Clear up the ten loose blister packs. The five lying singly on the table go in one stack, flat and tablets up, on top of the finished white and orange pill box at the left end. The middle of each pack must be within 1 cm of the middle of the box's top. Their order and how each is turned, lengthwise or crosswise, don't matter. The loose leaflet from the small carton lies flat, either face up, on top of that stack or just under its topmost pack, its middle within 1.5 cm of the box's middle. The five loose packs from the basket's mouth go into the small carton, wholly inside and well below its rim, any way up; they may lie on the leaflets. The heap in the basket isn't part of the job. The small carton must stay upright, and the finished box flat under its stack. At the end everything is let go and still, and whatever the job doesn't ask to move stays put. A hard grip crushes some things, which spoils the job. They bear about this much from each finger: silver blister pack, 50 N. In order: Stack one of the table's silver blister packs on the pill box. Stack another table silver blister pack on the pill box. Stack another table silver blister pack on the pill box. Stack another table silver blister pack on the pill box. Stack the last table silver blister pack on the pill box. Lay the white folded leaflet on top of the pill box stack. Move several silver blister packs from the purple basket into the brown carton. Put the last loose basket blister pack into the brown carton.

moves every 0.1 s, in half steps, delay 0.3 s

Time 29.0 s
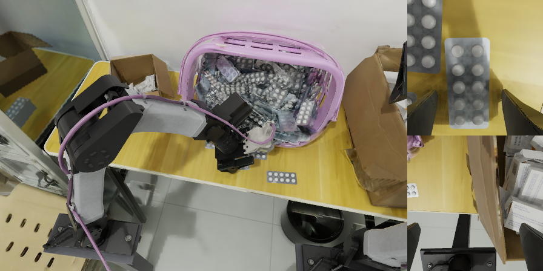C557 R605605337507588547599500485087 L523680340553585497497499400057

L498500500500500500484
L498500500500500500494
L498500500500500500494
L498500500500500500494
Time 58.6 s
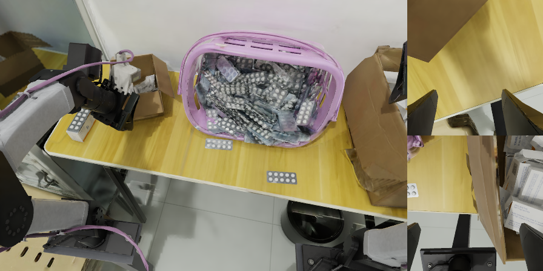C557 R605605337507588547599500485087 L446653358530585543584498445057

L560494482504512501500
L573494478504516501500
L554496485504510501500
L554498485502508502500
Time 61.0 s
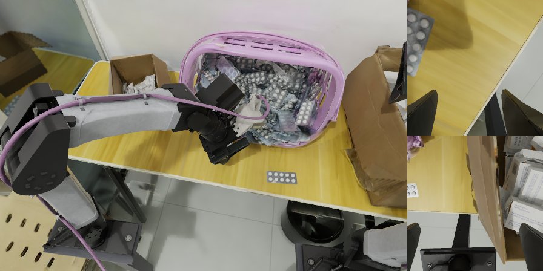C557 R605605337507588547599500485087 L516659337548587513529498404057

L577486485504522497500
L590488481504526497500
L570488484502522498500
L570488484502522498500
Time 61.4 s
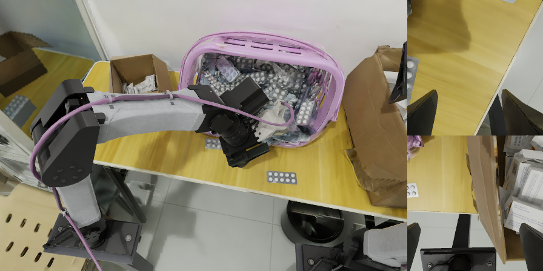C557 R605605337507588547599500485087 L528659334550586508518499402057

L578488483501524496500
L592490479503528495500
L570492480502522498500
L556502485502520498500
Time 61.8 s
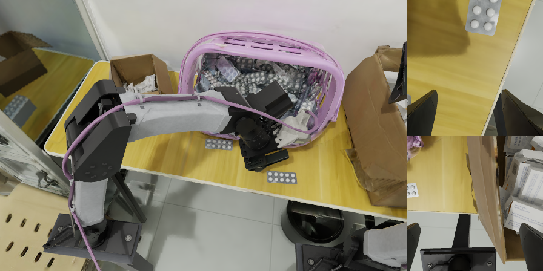C557 R605605337507588547599500485087 L540660332550587502506498400057

L547508492501516496500
L545514492501514496500
L537512490502512498500
L529508493501508496500
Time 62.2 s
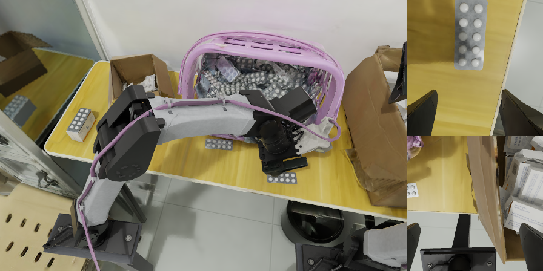C557 R605605337507588547599500485087 L549663329550587497497498400057

L522504498503506493500
L518502501503504493500
L510508500
L504516497
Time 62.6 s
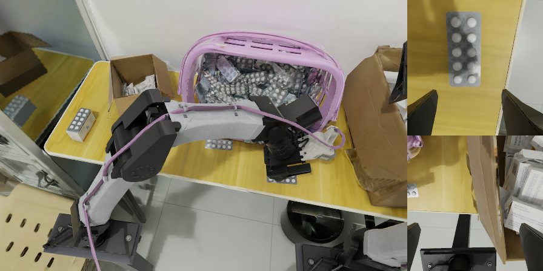C557 R605605337507588547599500485087 L552668328549587494492497400057

L502522498
L499526496
L499524496
L499516496
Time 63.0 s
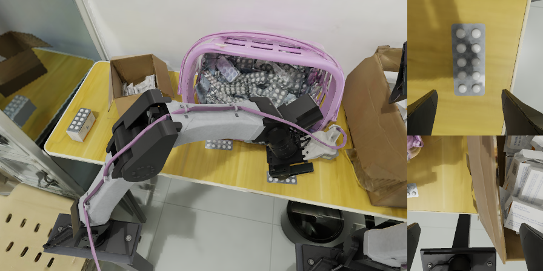C557 R605605337507588547599500485087 L554668329551586494492499400057

L500510498
L500506498
L500506498
L500506498
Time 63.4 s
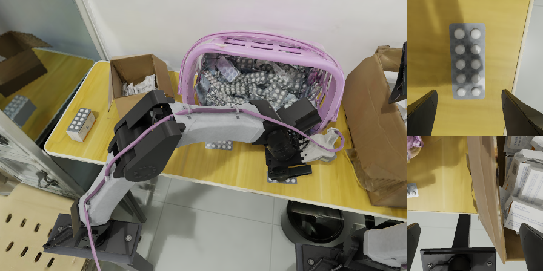C557 R605605337507588547599500485087 L554670329551586494492498400057

L500506498
L500506498
L500506498
L500506498
L500506498
L500504498
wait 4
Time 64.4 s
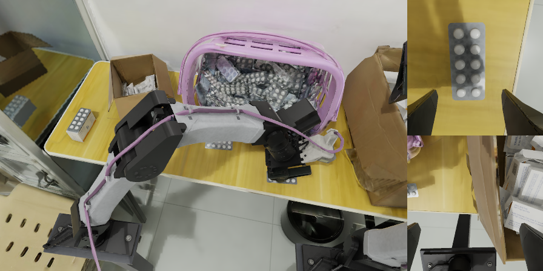C557 R605605337507588547599500485087 L554671329550586494491498400057

L502506498
L502510500500498500500
L502514500
L500518498
L500518498500496502500
L498516498
L500516500
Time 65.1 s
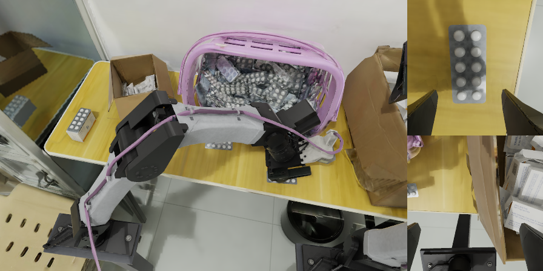C557 R605605337507588547599500485087 L554673329551586494491498400057

L498518502
L498516502
L496516501500494502500
L498516502500494502500
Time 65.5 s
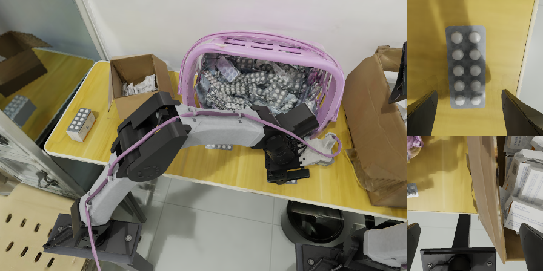C557 R605605337507588547599500485087 L554675329551586494491498400057

L498516502500494502500
L498518502
L498518500
L498516502
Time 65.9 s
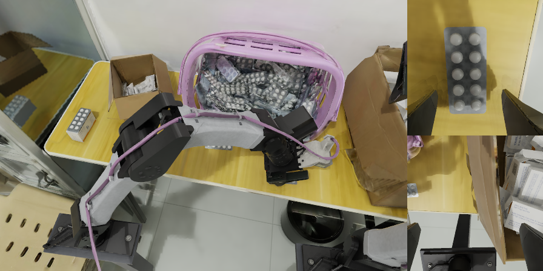C557 R605605337507588547599500485087 L554678329551586494491498400057

L498516500
L498518502
L496516501
L494516501501494504500
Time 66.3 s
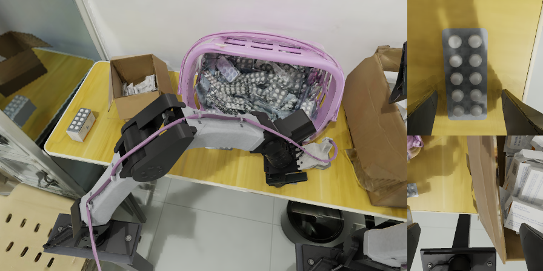C557 R605605337507588547599500485087 L554680329551586494491498400057

L492516499501494504500
L500500500500500500500
L500500500
L498498500
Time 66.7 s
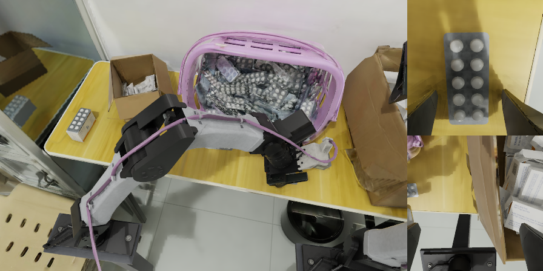C557 R605605337507588547599500485087 L555680329552585494491499400057

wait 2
L498496500500500500473
L498496500500500500473
L498496500500500500484
L498496500500500500494
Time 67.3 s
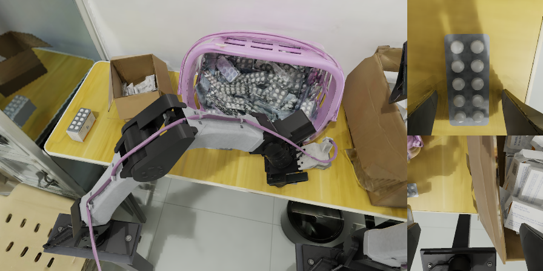C557 R605605337507588547599500485087 L556680329552585494491499400051

L498498500500500500494
L498496500500500500494
L498474500500500500504
L498450500
L475418506500492500500
L458388515503484493500
L443384526506476487500
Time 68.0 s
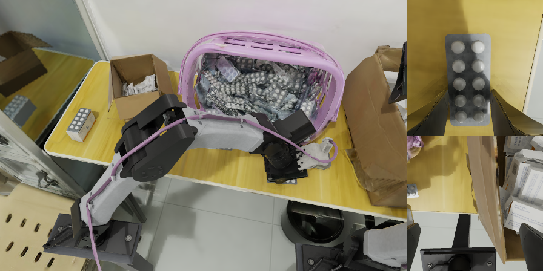C557 R605605337507588547599500485087 L554680328550586493491498400036

L430398532506470487500
L419430540505466491500
L437458537505470495500
L435464533505470495500
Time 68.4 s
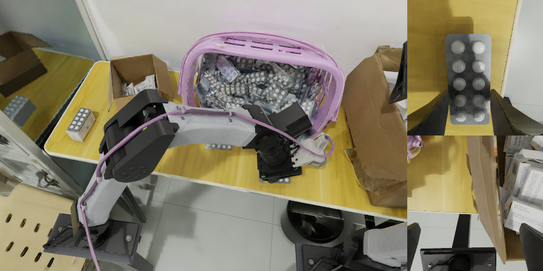C557 R605605337507588547599500485087 L545669327550586495495497400036

L432458532505470493500
L419448536505466493500
L441446536507470491500
L441450534509470490500
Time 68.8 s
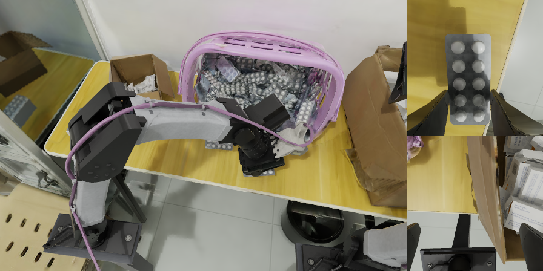C557 R605605337507588547599500485087 L533668329549587500506496400036

L432458532507470493500
L416460534505466495500
L437460535507470495500
L434460531507470495500
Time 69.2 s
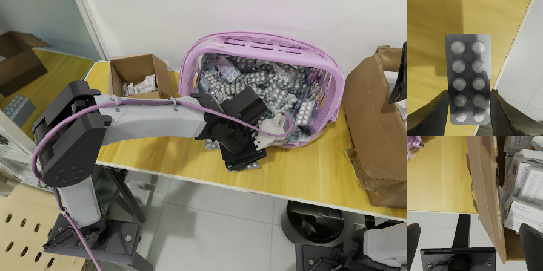C557 R605605337507588547599500485087 L522664332550587506518497402036

L423464527506470497500
L408466530504466497500
L430466528506472497500
L429468526506472497500
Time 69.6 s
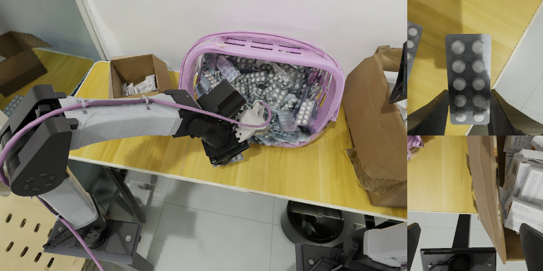C557 R605605337507588547599500485087 L511660335549586513529498404036

L423470525504470497500
L407470528504466497500
L429470524506472497500
L431470522506474497500
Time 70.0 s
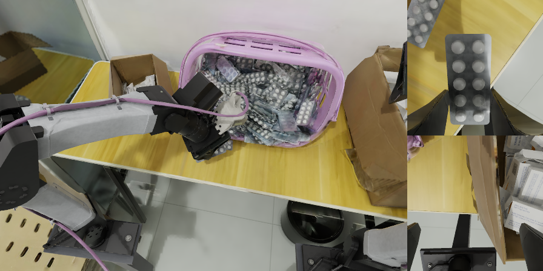C557 R605605337507588547599500485087 L499657338547586519540498409036

L422474521504472499500
L409472523504470499500
L430474520506476497500
L430474518506478497500
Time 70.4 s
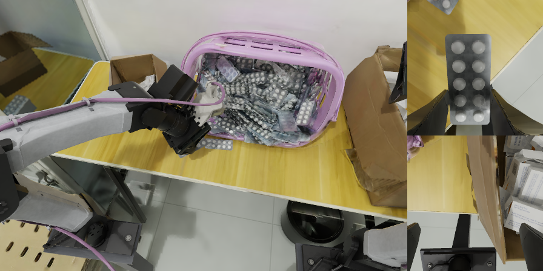C557 R605605337507588547599500485087 L487654341545586525552498415036

L423478515504478499500
L412474517504474499500
L434476515506482499500
L434478515506482499500
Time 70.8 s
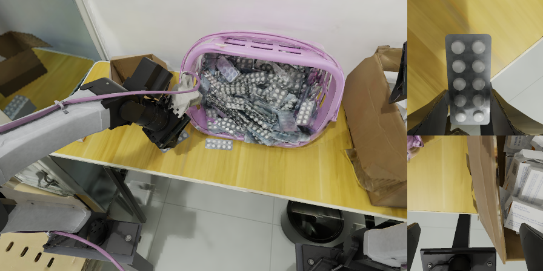C557 R605605337507588547599500485087 L475652344541586531563498423036

L425480514504482499500
L414478518504478499500
L436480515506484497500
L438478516506484497500
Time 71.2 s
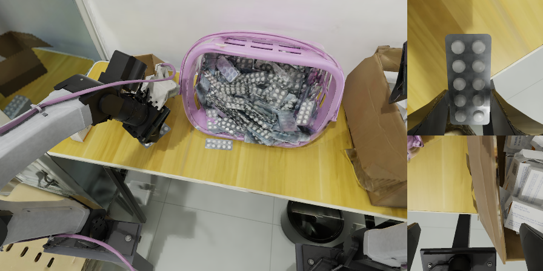C557 R605605337507588547599500485087 L463649347536586536573498431036

L430478520506484497500
L419476526506480499500
L439474524508486499500
L440474530510486498500
